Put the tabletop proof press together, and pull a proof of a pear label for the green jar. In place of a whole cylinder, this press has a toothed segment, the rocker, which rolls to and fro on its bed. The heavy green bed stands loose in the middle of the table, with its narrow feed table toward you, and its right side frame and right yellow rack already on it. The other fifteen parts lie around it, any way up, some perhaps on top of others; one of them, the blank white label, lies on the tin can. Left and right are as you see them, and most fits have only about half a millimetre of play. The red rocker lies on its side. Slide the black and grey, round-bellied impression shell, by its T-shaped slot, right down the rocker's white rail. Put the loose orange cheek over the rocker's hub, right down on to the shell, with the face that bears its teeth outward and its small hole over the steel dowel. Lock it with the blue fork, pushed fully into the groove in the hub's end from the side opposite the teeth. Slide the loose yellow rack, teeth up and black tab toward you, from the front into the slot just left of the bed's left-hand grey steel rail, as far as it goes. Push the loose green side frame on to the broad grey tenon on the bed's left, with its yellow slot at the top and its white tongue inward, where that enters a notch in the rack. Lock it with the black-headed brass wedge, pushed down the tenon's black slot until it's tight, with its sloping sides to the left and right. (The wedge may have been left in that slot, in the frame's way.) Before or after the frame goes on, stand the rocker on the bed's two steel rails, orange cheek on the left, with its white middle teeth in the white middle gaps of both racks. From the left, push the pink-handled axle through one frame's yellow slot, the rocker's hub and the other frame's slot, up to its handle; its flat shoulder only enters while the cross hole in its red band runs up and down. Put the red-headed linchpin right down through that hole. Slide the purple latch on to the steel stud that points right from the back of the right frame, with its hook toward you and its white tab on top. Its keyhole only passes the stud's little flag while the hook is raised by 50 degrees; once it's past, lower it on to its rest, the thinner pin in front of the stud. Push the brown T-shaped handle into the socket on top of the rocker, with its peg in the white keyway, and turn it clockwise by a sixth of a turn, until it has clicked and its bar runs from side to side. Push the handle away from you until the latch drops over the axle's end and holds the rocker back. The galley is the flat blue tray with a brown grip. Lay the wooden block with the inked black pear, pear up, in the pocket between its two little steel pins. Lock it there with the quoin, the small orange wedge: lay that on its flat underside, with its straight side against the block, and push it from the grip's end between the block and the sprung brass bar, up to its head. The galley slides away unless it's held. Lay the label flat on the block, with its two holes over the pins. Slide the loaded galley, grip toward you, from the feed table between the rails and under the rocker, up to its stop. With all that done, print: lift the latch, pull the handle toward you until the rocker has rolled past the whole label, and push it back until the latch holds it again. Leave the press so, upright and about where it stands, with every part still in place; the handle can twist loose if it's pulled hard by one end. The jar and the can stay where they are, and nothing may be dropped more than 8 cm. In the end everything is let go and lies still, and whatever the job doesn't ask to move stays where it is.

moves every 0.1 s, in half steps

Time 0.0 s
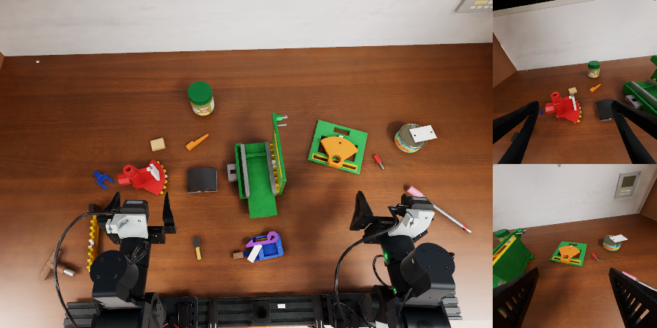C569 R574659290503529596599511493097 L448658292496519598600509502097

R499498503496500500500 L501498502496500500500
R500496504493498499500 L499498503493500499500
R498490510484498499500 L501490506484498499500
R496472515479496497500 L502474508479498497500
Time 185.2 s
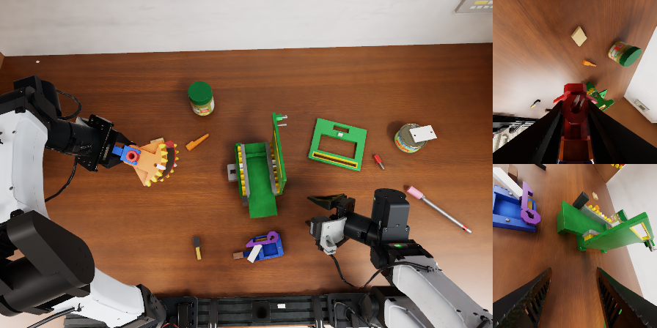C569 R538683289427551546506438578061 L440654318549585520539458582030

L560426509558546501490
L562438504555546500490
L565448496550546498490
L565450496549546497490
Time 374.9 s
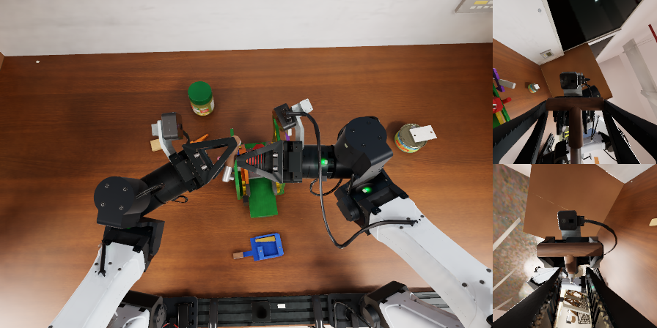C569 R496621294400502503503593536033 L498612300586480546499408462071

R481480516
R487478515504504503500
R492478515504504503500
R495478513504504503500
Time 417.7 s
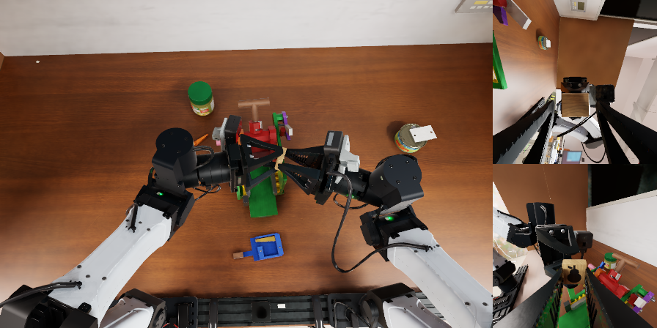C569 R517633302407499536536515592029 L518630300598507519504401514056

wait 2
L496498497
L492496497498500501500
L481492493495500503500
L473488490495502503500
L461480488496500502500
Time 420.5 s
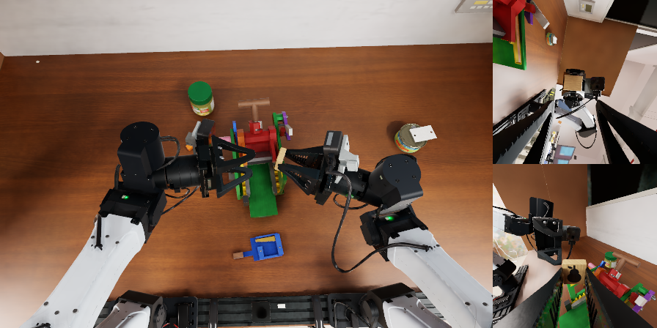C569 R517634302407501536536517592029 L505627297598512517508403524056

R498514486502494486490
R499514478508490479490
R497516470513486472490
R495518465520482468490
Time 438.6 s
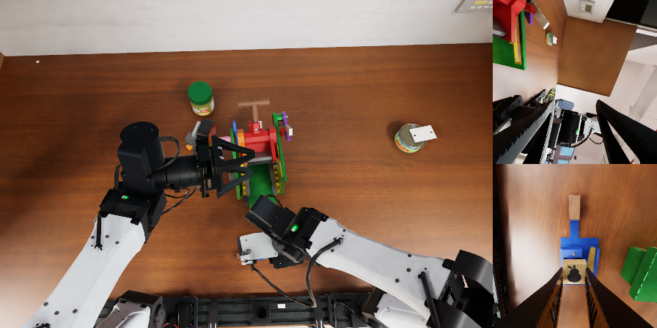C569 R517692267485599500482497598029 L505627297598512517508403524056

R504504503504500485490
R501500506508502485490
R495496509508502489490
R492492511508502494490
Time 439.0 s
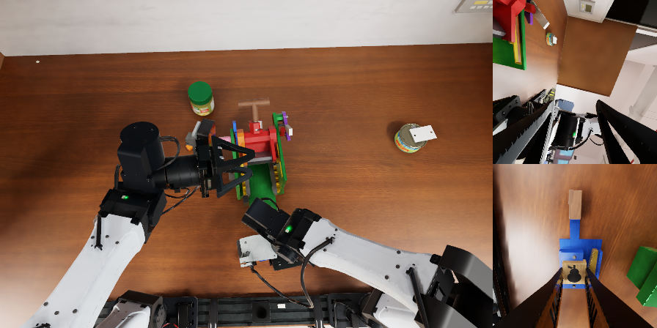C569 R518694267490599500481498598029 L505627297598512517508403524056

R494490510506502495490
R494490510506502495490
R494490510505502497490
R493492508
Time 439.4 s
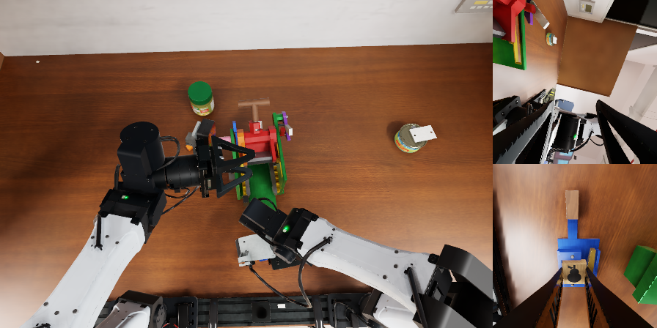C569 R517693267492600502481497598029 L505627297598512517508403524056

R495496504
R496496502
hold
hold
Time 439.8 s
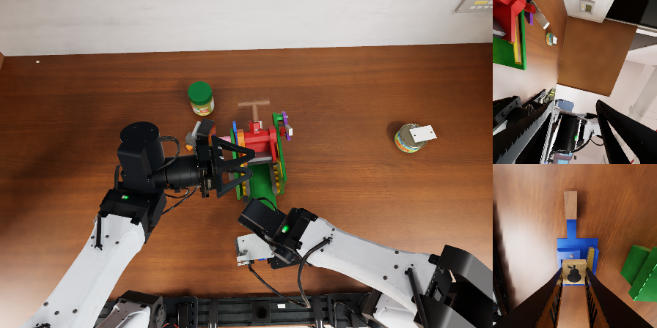C569 R517692268492600503482496598029 L505627297598512517508403524056

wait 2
R498496501
R498492501501500502490
R496484502502500504490
R496478502504500505490
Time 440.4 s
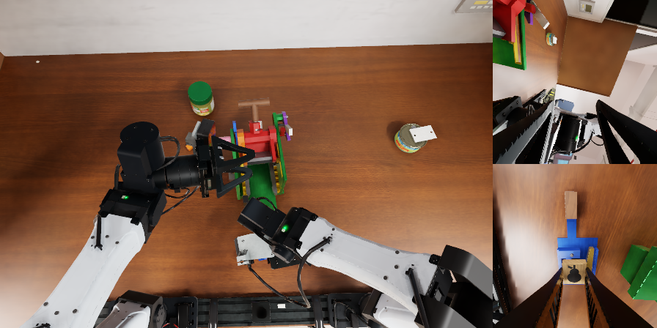C569 R517692268492600503482496598029 L505627297598512517508403524056

R494466501502498510490
R493458499502498514490
R493460499499498516490
R494466496494498516490
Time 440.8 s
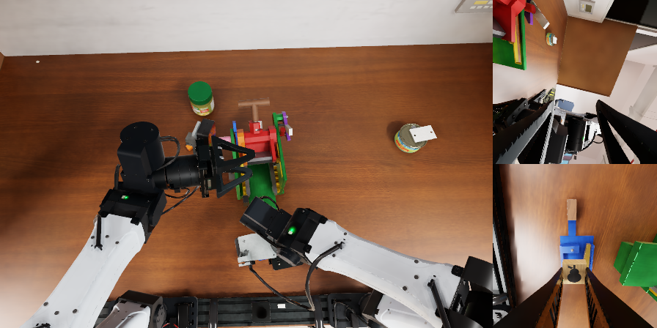C569 R517687268489599504482494598029 L505627297598512517508403524056

R493486494493498512490
R494500496494498510490
R496508497494496507490
R498512496496498506490
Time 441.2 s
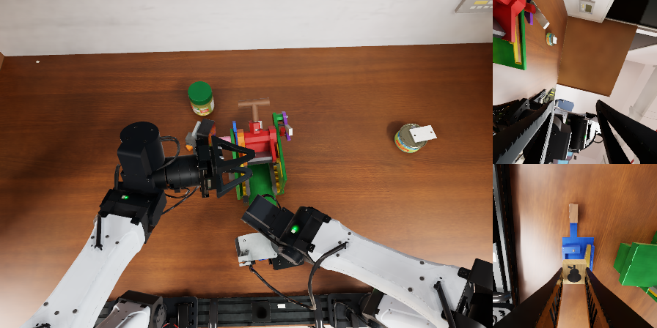C569 R516686267486599502482495598029 L505627297598512517508403524056

R500518496495498504490
R506524493
R509528491494498501490
R513526490493498499490
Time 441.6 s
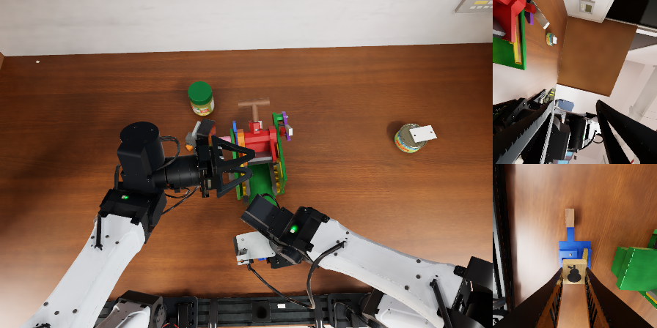C569 R515687268484599503482494598029 L505627297598512517508403524056

R513520490493498499490
R511518490494498501490
R511516490
R511516490494498501490
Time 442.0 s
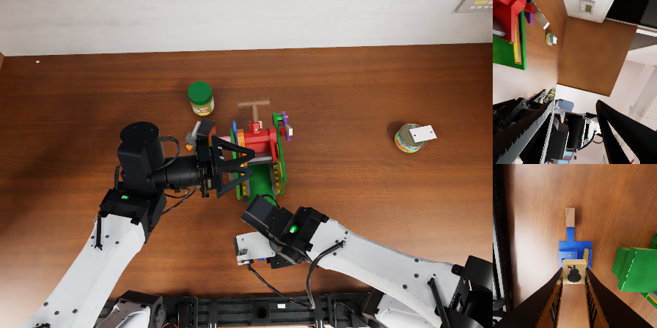C569 R515688268484599503482494598029 L505627297598512517508403524056

R511516490496498500490
R509512491
R504506494
hold
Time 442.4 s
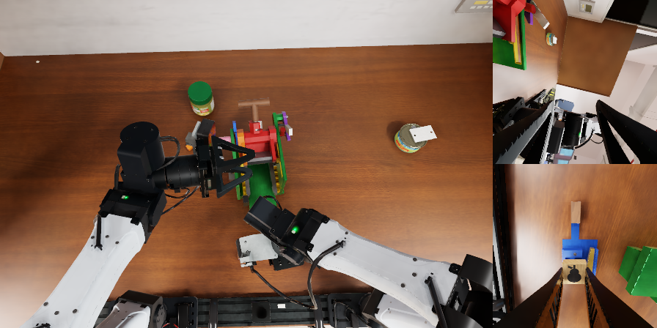C569 R516690267485599501481496598029 L505627297598512517508403524056

hold
hold
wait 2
R501502502
R502504504
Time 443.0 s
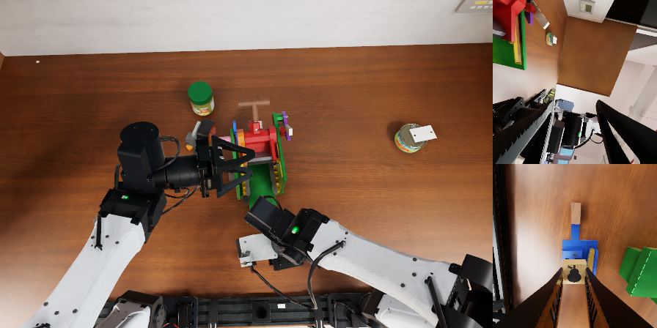C569 R516690267484599501481496598029 L505627297598512517508403524056

R504504503
R503502501
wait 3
R501504502
R501506502
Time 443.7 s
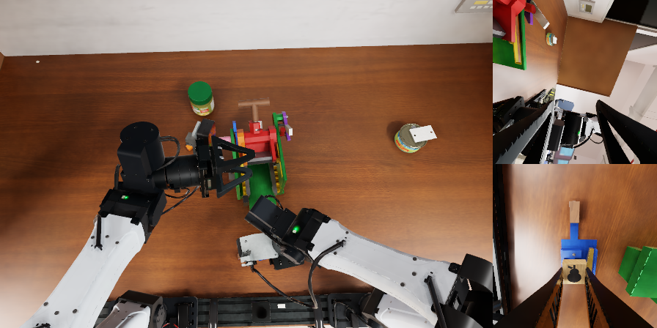C569 R516690267484599501481496598029 L505627297598512517508403524056

R500508500
R502510499
R504510498
R506506499
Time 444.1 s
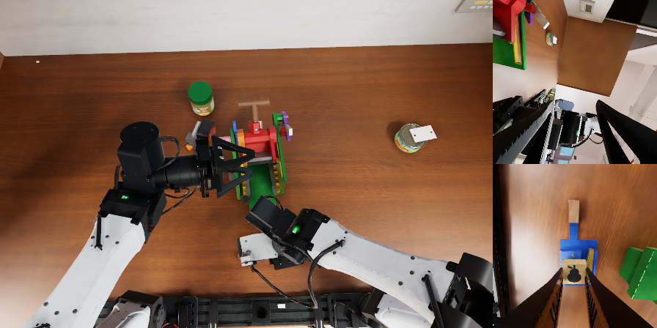C569 R516691267484599501481496598029 L505627297598512517508403524056

R507504501
R509504500496500497490
R509502500
R508502498
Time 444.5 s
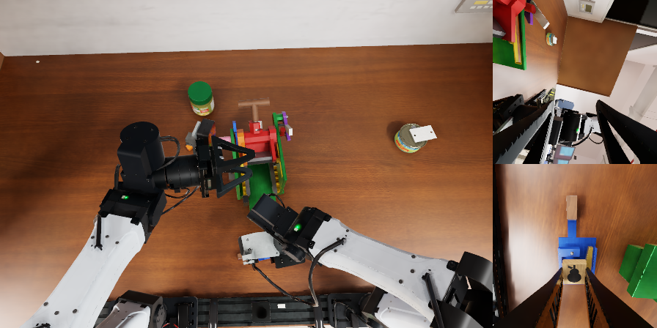C569 R517691268484599501481496598029 L505627297598512517508403524056

R505504496499498494490
R505506496501500488490
R505508496501500484490
R503506501505500482490
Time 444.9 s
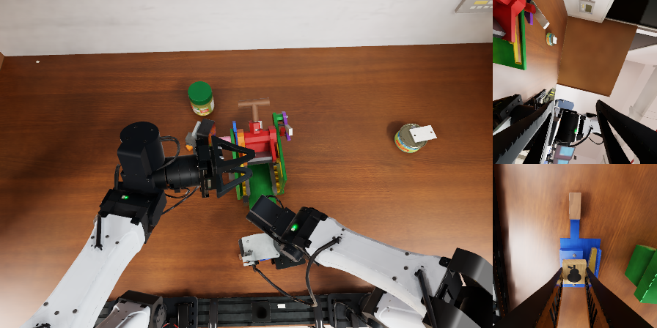C569 R518693267488599499480498598029 L505627297598512517508403524056

R496498506506502488490
R492492511508502494490
R492492511507504497490
R494492510505502497490
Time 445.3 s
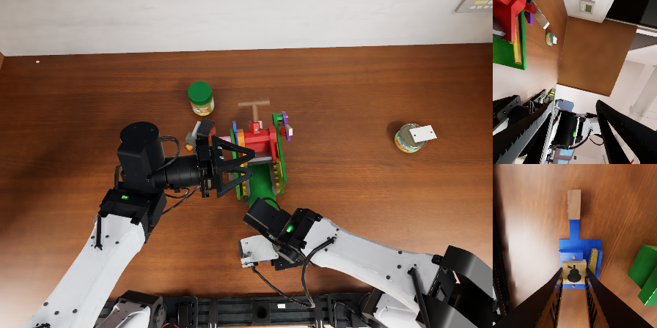C569 R519694267490600500480498598029 L505627297598512517508403524056

R494492510505502497490
R493492508
R495494504
R497496504
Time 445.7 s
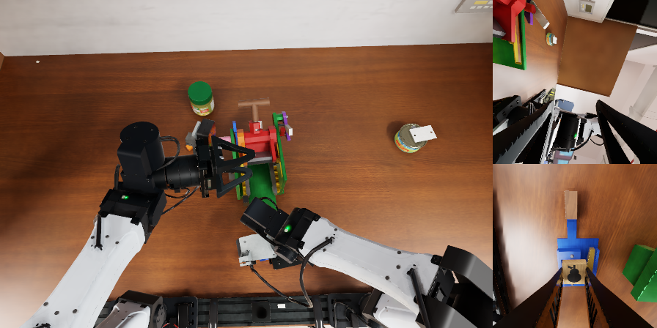C569 R518693268491600502481496598029 L505627297598512517508403524056

hold
hold
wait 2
R500496500
R498492501501500502490
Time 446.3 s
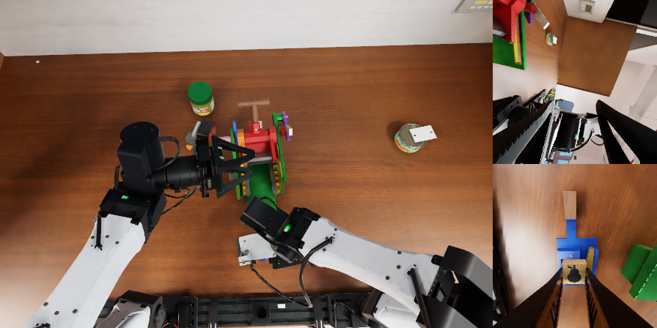C569 R518692268491600502481496598029 L505627297598512517508403524056

R496484502502500504490
R496478502503500507490
R496466500502500510490
R495458498502498513490
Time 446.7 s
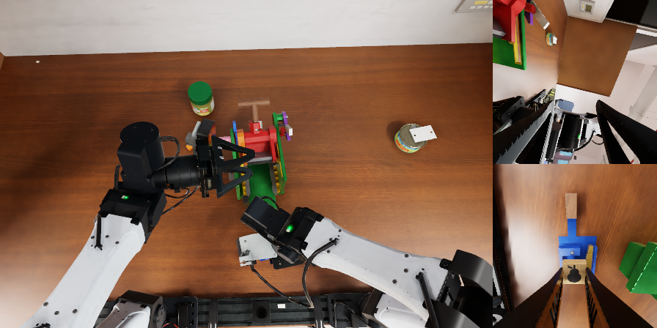C569 R518690268491600503481495598029 L505627297598512517508403524056

R493460499498498514490
R490466498494496516490
R491484495493496514490
R491498495496496511490
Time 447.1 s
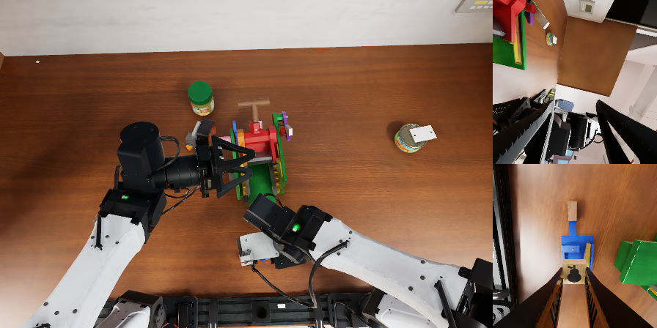C569 R518686267487599502481496598029 L505627297598512517508403524056

R496506495497496508490
R497510495497496508490
R501516493496496506490
R506524490495496503490
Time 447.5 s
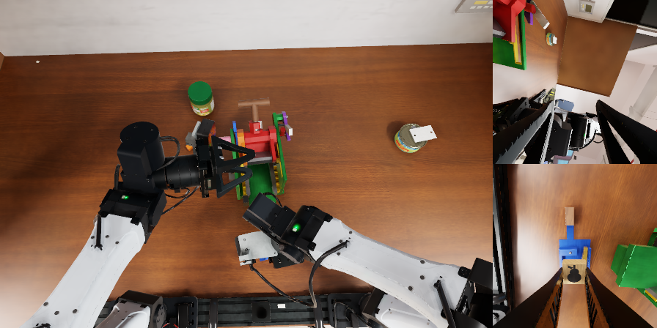C569 R516687268485599503480494598029 L505627297598512517508403524056

R508526489494498501490
R510524489494498501490
R512520488494498501490
R510516489494498501490
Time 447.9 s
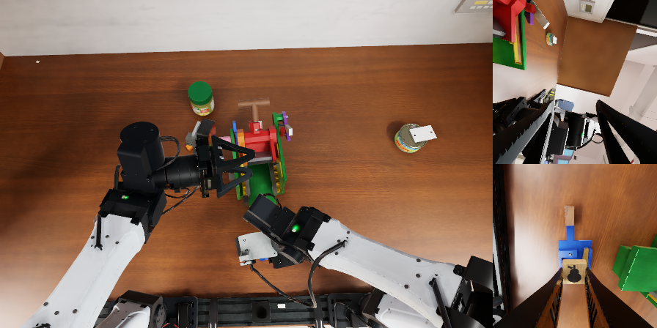C569 R516688268485599503480494598029 L505627297598512517508403524056

R510514489494498501490
R508514489494498501490
R508514489494498501490
R506510490
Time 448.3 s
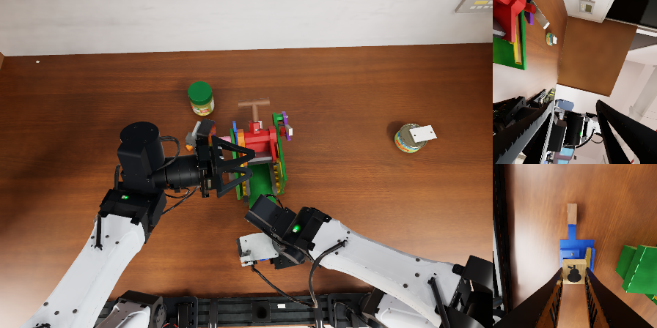C569 R517689267484599501480496598029 L505627297598512517508403524056

R504506494
R503502496
hold
hold
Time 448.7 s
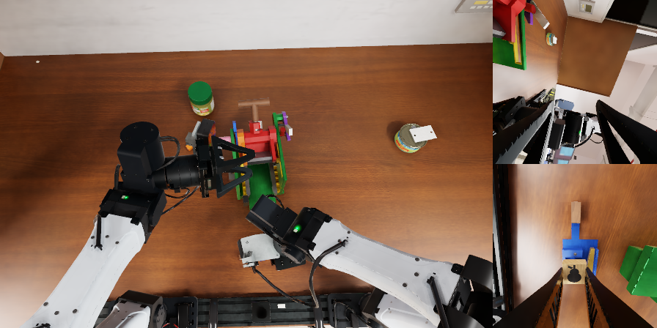C569 R517690267484599500479497598029 L505627297598512517508403524056

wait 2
R499502503
R500504504
R502504504
R503504501
hold
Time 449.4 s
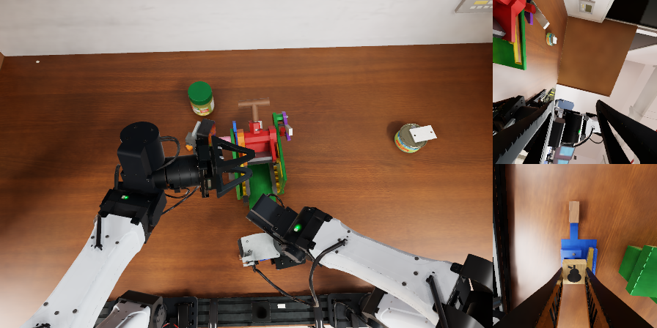C569 R517690267484599500479497598029 L505627297598512517508403524056

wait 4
R500504500
R500506500
R502508499
R502508499
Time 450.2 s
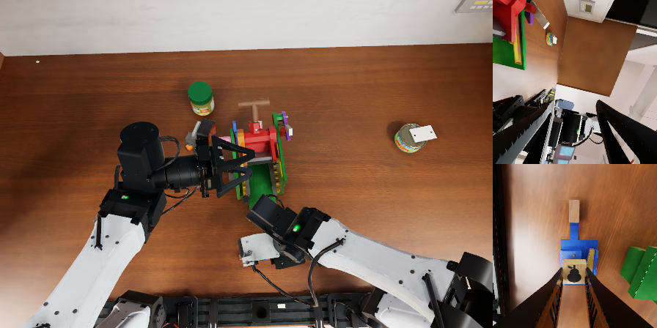C569 R517691267484599500479497598029 L505627297598512517508403524056

R503504501
R503502501
R505500502
R507500501
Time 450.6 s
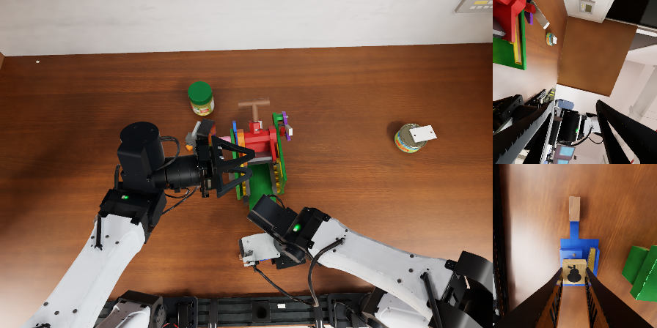C569 R518692267484599500479497598029 L505627297598512517508403524056

R507500501
R505498502502500499490
R503498501502500495490
R501500502505500491490
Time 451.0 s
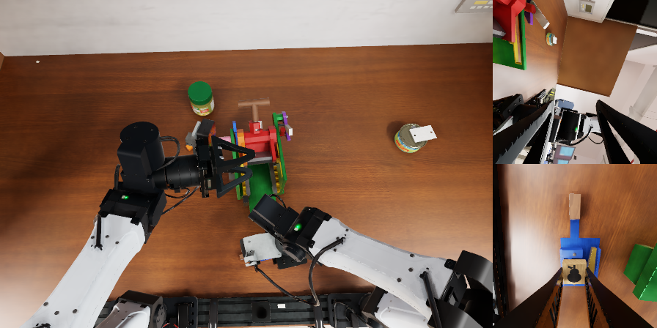C569 R519692267485599499479498598029 L505627297598512517508403524056

R502500504506500488490
R500500504508500485490
R495494509508502489490
R494492510507502492490
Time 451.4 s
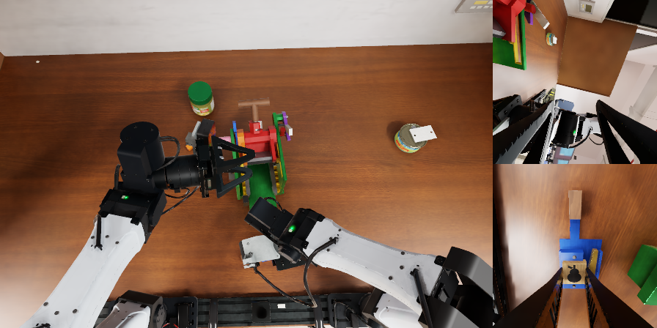C569 R519694267490599500478498598029 L505627297598512517508403524056

R495492509506502495490
R495492509505502497490
R495492509505502497490
R494492507505502497490
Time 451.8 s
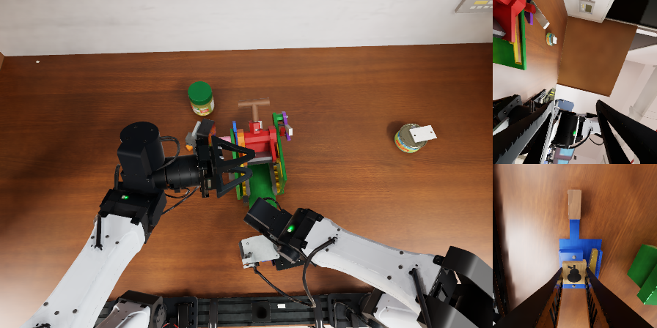C569 R519694267491600501478497598029 L505627297598512517508403524056

R494492507
R494492507
R495494504
R495496503
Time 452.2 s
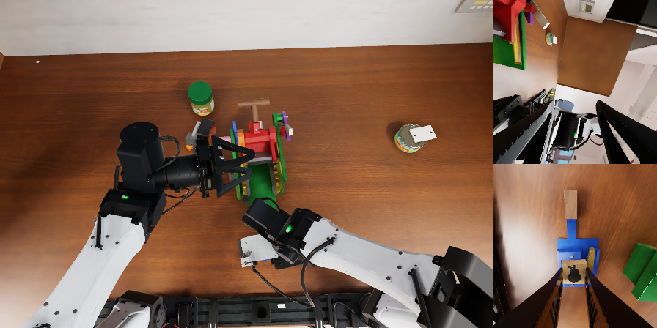C569 R519693268492600503479496598029 L505627297598512517508403524056

R498496501
R498498501
hold
R499498498
R500498496
R501500493
R501500493
R503500492
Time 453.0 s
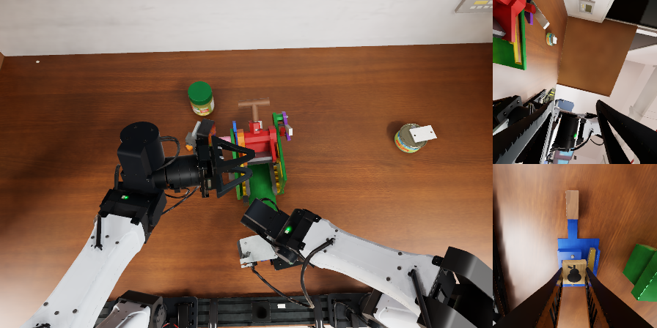C569 R518693267492600503479496598029 L505627297598512517508403524056

R504500494
R504500494
R505500496
R506500495
R506500495
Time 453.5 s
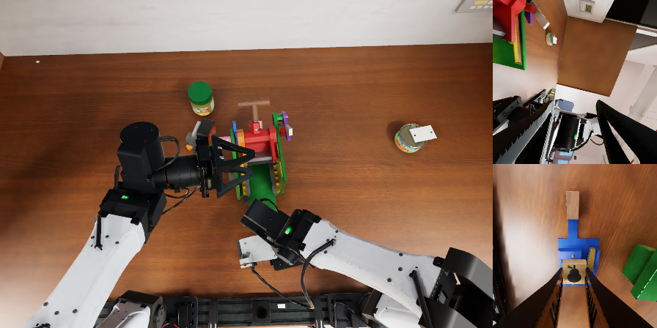C569 R518692267491600503479495598029 L505627297598512517508403524056

R506502495
R508506494
R508506494
R505504496
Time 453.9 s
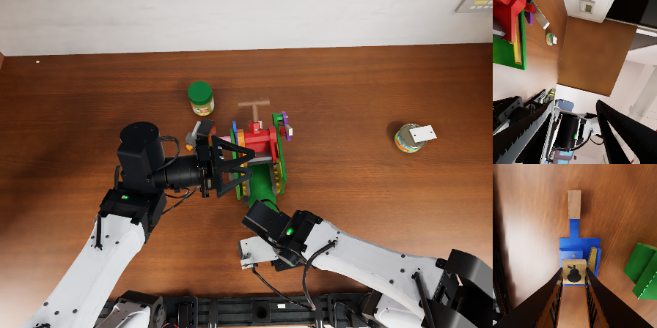C569 R519693267492600503479495598029 L505627297598512517508403524056

hold
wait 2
R502500499499500498517
R500500500499500498517
R498500501500500500514
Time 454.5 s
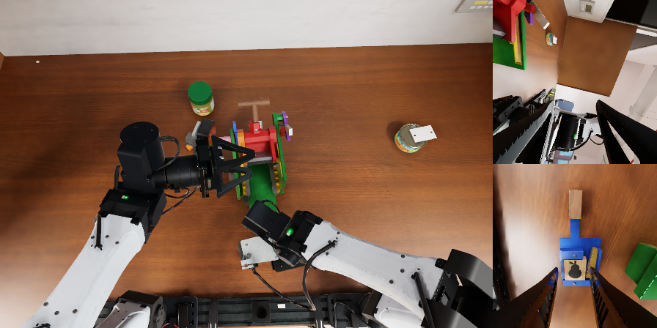C569 R519693267492600503479495598044 L505627297598512517508403524056

hold
hold
hold
R499496503 L496504502502502504500
R499492503 L494506505503502505500
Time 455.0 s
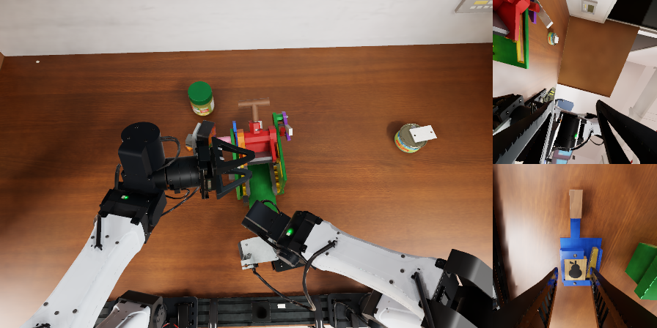C569 R519693266492600503479496598044 L505629297598514516509404527056

R497480504503500505500 L487506510511504508500
R494468505507500510500 L484502518520508510500
R493458508509500514500 L478508524529512515500
R494456507508500512500 L475510527537514518500
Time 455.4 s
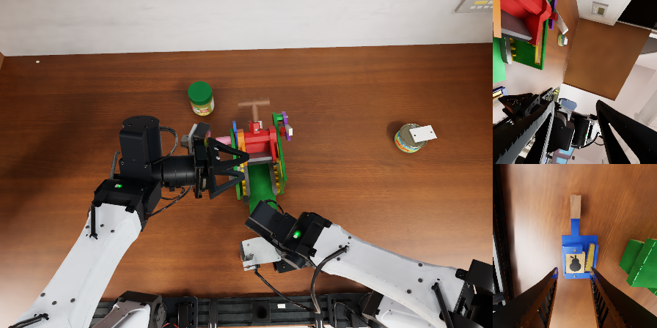C569 R519688266489599505479493598044 L502634298596522514517406530056

R497464504506500508500 L474510530544516519500
R494470507506500508500 L473510533551520520500
R493478508506500508500 L468516535553522524500
R493484508503500505500 L464522541557522526500
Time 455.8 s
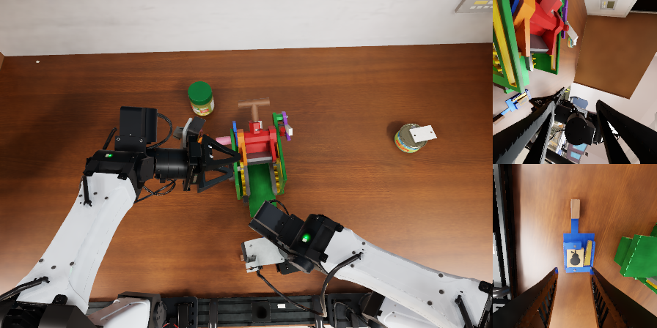C569 R520685266486599507479490597044 L497638301594532509530407520056

R494490507 L460530546560524529500
R494492507 L457536549562524533500
R493492508 L454544548561526535500
R493492508 L452546547557526537500
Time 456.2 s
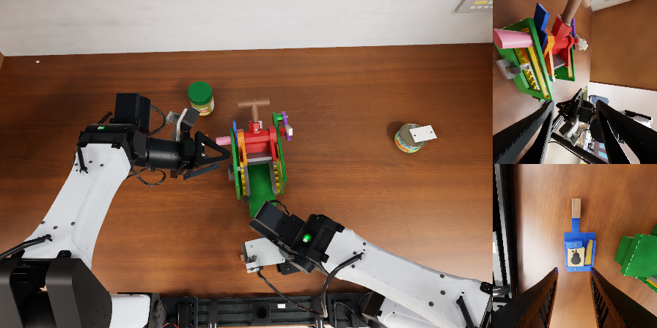C569 R520685266487599507479491597044 L490645305589545507546411496056

R493492508 L450550548554526539500
R492492506 L448552549550524540500
R494494505 L447552547546524540486
R496498502 L445554544541522540486
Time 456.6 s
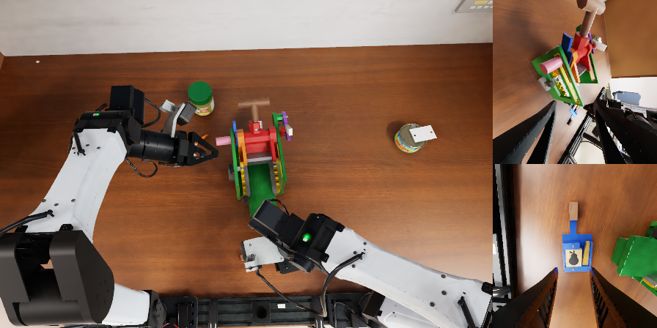C569 R519684267486599507479490597044 L483654311580560510560425471046

L445554544539522541493
L445554542538522542500
L443552549539522541500
L442552550539522541500
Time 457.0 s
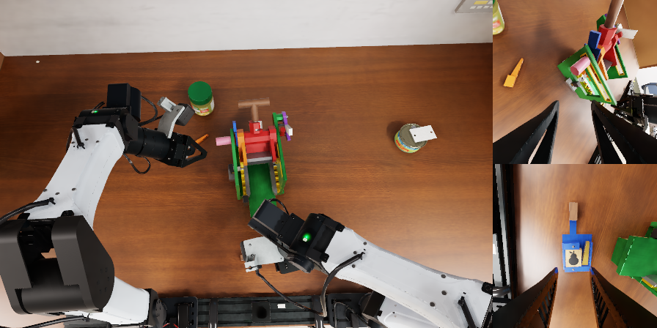C569 R519684267485599507479490597044 L475663316567572515569445453043

L441554548538522542500
L442556545536522543500
L444560540533522542500
L442566532529520542500
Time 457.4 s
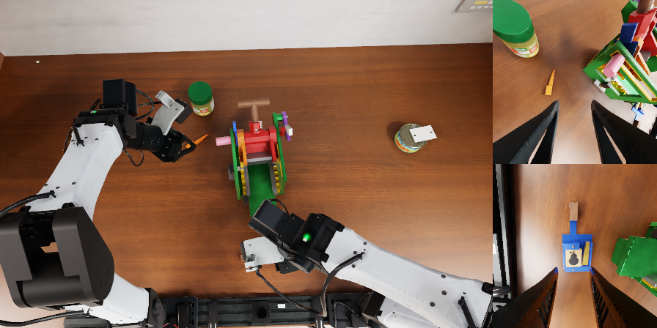C569 R519684267485599507479490597044 L466670324553580527572473437043

L450574521520518537500
L459572515514516533500
L468564511510514526500
L477556508507510519500
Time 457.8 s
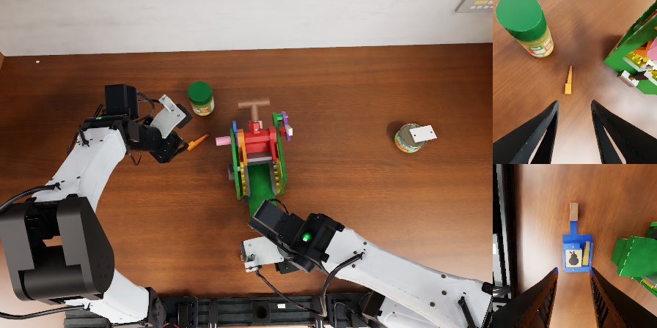C569 R519684267485599507479490597044 L460678329543584534570492429043

L485552505502508514500
L490548502499506512500
L494544501498504510500
L497540499499504507500
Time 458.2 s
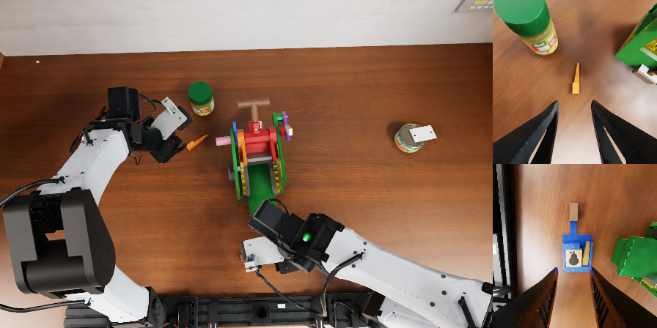C569 R519684267485599507479490597044 L458682331538585536569499428043

L503538496497504504500
L508540494495504503500
L511540495494504501500
L508534494494502501500
